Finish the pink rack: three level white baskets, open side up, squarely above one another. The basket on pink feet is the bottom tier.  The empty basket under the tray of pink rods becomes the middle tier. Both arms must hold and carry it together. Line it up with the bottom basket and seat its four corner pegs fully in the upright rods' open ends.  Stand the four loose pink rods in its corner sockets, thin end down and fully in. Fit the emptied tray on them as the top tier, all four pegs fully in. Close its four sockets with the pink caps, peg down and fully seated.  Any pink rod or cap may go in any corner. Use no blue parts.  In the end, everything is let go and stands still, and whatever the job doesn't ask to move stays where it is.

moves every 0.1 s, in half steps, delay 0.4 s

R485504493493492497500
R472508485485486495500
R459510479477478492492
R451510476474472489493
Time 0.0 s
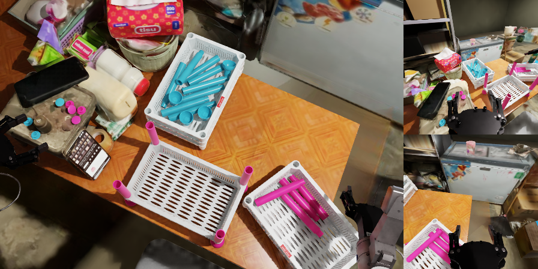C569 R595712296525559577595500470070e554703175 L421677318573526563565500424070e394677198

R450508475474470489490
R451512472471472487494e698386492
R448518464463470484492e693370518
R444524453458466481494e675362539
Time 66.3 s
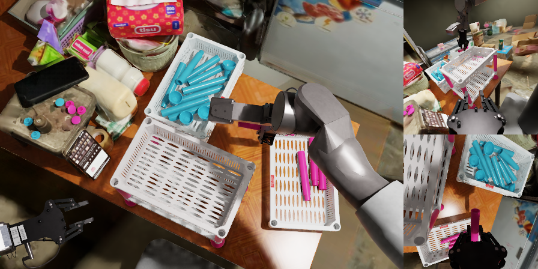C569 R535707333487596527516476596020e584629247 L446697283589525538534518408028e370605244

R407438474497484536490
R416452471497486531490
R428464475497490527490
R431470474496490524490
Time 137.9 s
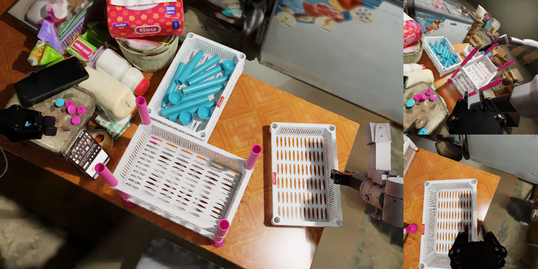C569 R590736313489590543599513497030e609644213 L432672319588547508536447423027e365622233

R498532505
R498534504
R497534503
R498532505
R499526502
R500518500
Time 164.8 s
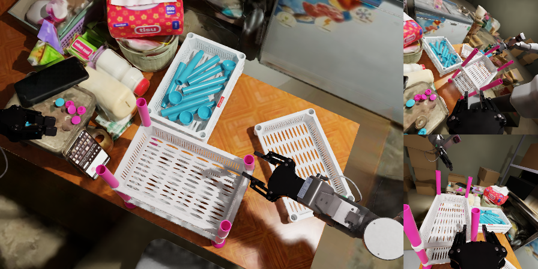C569 R527684305420527554550479584039e613644199 L432672319588547508536447423027e365622233

R498498505498500499461
R499498502498500499461
R499498502500500500473
R497498501502500501482
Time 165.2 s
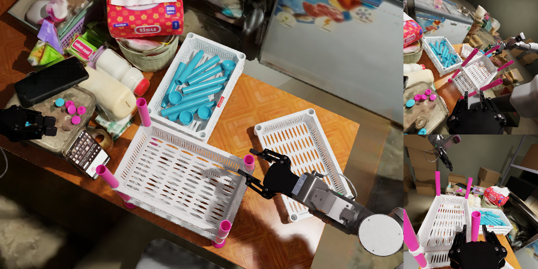C569 R525684306420527554550479584039e613644201 L432672319588547508536447423027e365622233

R497498501502500501482
R498498499500500500482
R501500503497498503490
R502500505492498508490
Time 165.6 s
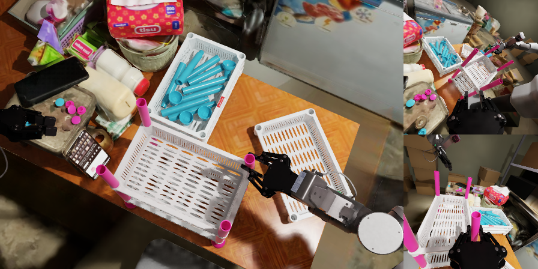C569 R525684306420527554550480584019e612644201 L432672319588547508536447423027e365622233

R505500509489500510490
R505500509486500511490
R507502510486500511490
R506504511486500511490
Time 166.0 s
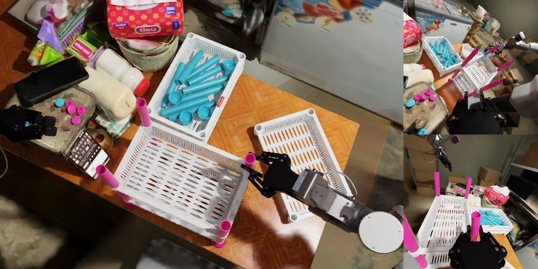C569 R525684307420527553550482585019e612644201 L432672319588547508536447423027e365622233

R505504509490500509490
R502504505493500506490
R499502502497500503514
R497502501499500502511
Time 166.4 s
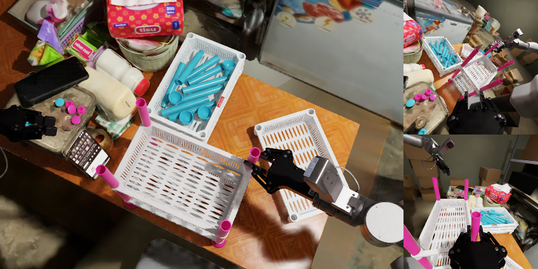C569 R526684308418525551551494586019e612645203 L432672319588547508536447423027e365622233

R497500501499500502509
hold
hold
hold
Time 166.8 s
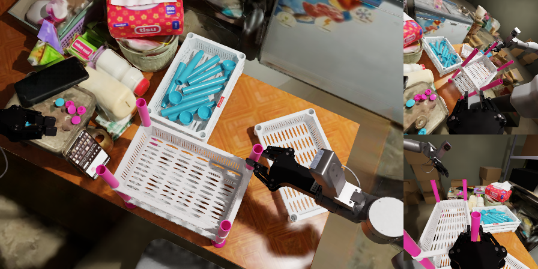C569 R527684309417525550552500586024e612645204 L432672319588547508536447423027e365622233

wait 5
R515498491
R527496484
R546492476501500498505
R554488472501500498505
R562508488494508495500
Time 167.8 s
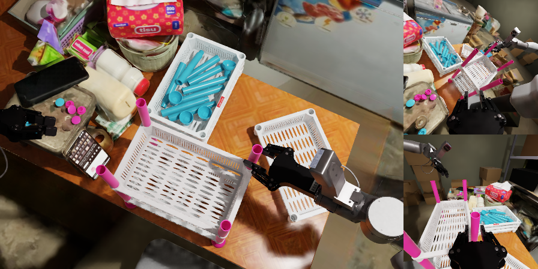C569 R527684309417524550551501586029e612645204 L432672319588547508536447423027e365622233

R565530507484514491500
R550532511486512492500
R548536515487514490500
R551546518482516487500
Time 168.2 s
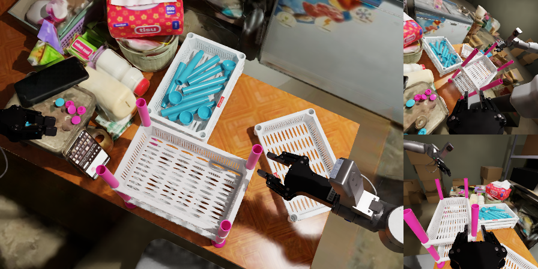C569 R535684304417526549551501586033e613644198 L432672319588547508536447423027e365622233

R546542519483516490500
R546542520483516490500e498508505
R547548521480514487500e497510512
R544540520483514488500
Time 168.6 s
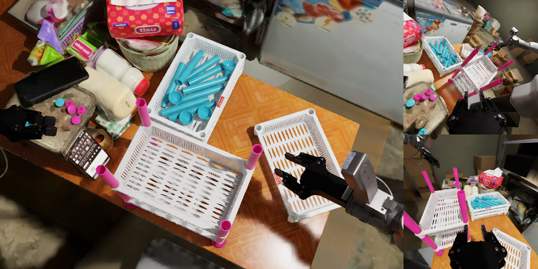C569 R545691307424537553559507580033e613643196 L432672319588547508536447423027e365622233

R543540521485514489500
R547546521481516489500
R544542520483514490500
R542540519483514488500
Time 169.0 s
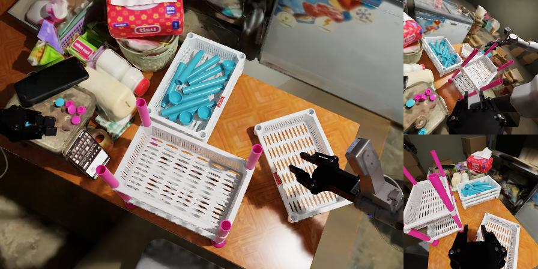C569 R555700311433550555569512572033e613643198 L432672319588547508536447423027e365622233

R547546521482516487500
R543542521483512490500
R544542520483512490500
R547546521482516487500
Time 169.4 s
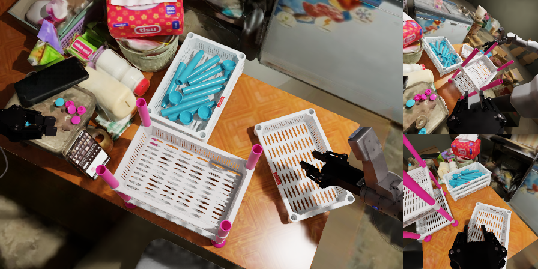C569 R564709314443562555577515562033e612643202 L432672319588547508536447423027e365622233

R544542520483514488500
R542542519483514488500
R546544520482514487500
R542540519483512490500
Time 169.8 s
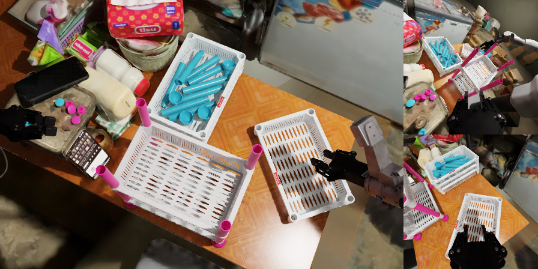C569 R573718318454573551584517552033e611644208 L432672319588547508536447423027e365622233

R525522513492508494500e488514523
R517520512494506495500e488516517
R513526510494506495500
R510526511494504495500
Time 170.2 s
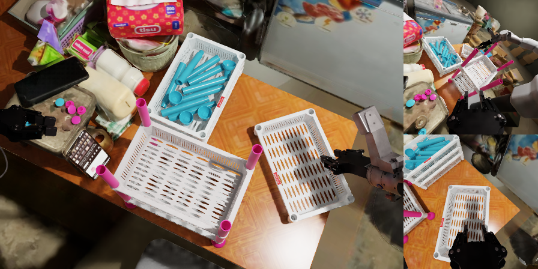C569 R582726322465582545590516541033e608645216 L432672319588547508536447423027e365622233

R511522509495504498500
R510518507
R509518504497502497500
R507518503495502496500
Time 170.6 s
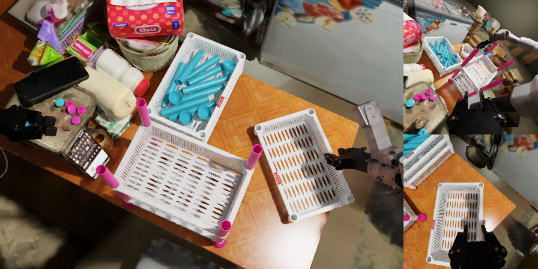C569 R585731324470585542592515536033e605647220 L432672319588547508536447423027e365622233

R507516503495502496500
R507516503
R506512501496502498500
R504508500
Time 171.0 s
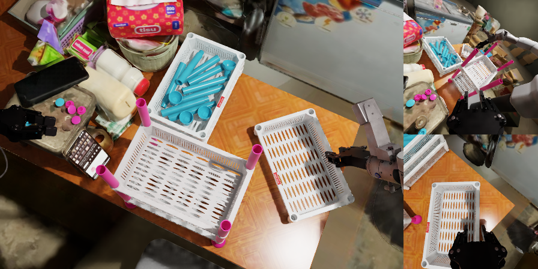C569 R587734326471587541593515534033e603648223 L432672319588547508536447423027e365622233

hold
hold
hold
hold
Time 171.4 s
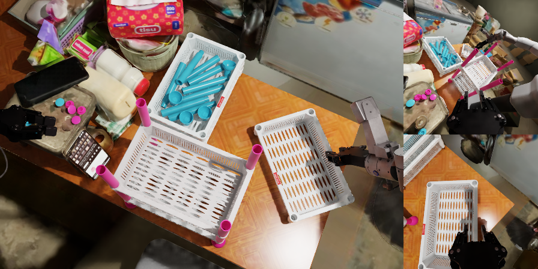C569 R588736327473588539594514532033e602649226 L432672319588547508536447423027e365622233

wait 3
R498510504
R498522505
R495530506
R496530505500502500500
R495528506
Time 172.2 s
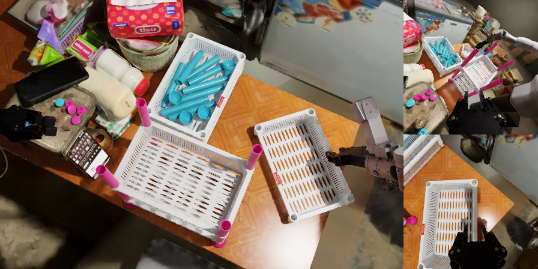C569 R588737327473588539594514532033e601649226 L432672319588547508536447423027e365622233

R495528506
R495522506
R497516503
R500508500500502500467
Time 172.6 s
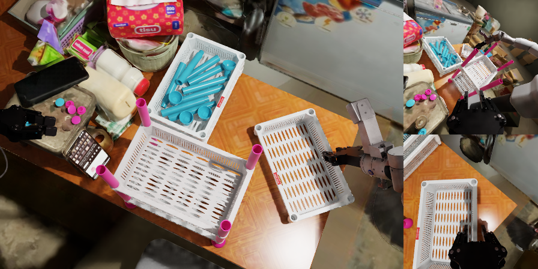C569 R588742328474588539594514532033e599651228 L432672319588547508536447423027e365622233

R500504500500502500467
R500500500500500500479
R500500500500500500490
R500500500500500500489
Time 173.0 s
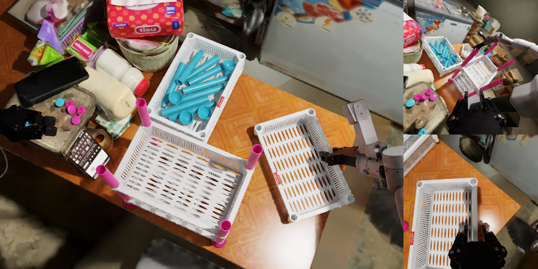C569 R587745329474588539594514531028e597653230 L432672319588547508536447423027e365622233

R500498500500500500489
R500484500
R500470500
R504458502
R505454504
R505470504
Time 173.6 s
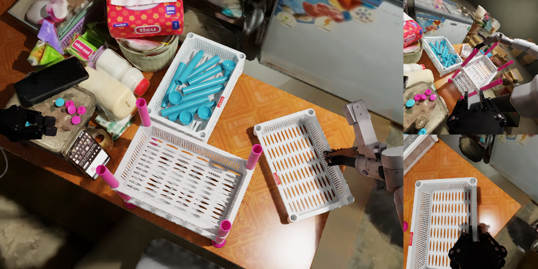C569 R586745329474588539594514531012e598653230 L432672319588547508536447423027e365622233

R503486503
R502496501
R502496501
R504496502
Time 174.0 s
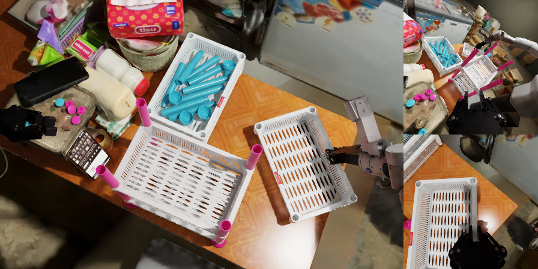C569 R586739329474589538594514531012e599651229 L432672319588547508536447423027e365622233

R504496502
R501496503
R501496503
R501496503
R501496503
R501496503
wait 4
R502470501
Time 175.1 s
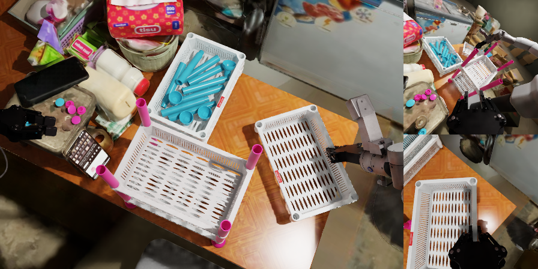C569 R586738329474588539594514531012e600650228 L432672319588547508536447423027e365622233

R502440501
R499406506503496499490
R498390505
R499380506503496499490
R499378506502496501490
R499380506502494501490
R501380507
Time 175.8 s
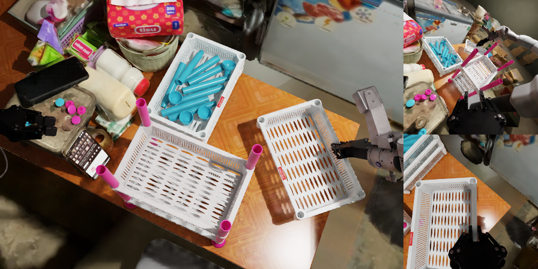C569 R587726329474589538594514532012e602644227 L432672319588547508536447423027e365622233

R504382506e500452500
R502384505501496498490
R499382508503494499490
R500382509
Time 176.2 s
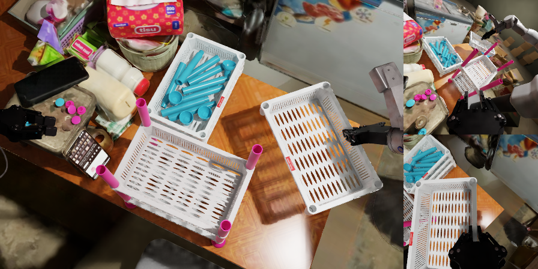C569 R586703329472588538593515534012e604634225 L432672319588547508536447423027e365622233

R498384505502496496490
R496384505501494498490
R479390504501490498490
R467400501502490496490
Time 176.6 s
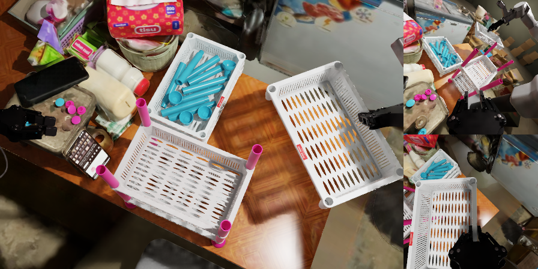C569 R586680330470588537592515537012e603623226 L432672319588547508536447423027e365622233

R449428497502486496490
R441452495501484498490e473452506
R443470494499484497490e473458506
R442482492498484495490
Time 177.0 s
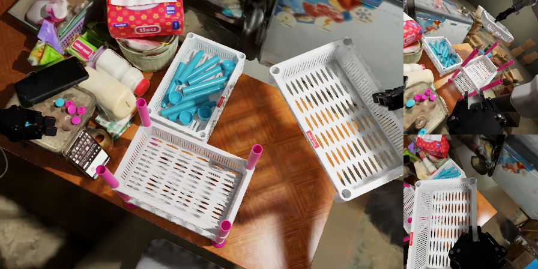C569 R583658330468588536590515542012e599611228 L432672319588547508536447423027e365622233

R433492492499482497490
R436500491498482499490
R433502492500482500490
R427504492500482500490e480476506
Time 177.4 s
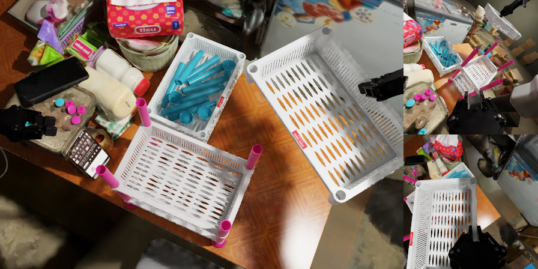C569 R572648329466588533585514551012e594603229 L432672319588547508536447423027e365622233

R433504492500484500490e478474505
R443508490498484495490
R436508491499482497490
R436508491498484499490
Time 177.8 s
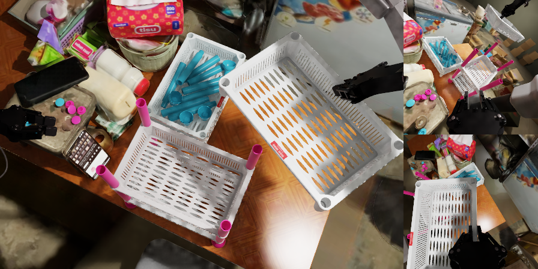C569 R559647328462588528579515560012e592601230 L432672319588547508536447423027e365622233

R434506490500484500490
R430510491500482500490
R434510490497482501490e469482515
R434510490498484499490e465480515
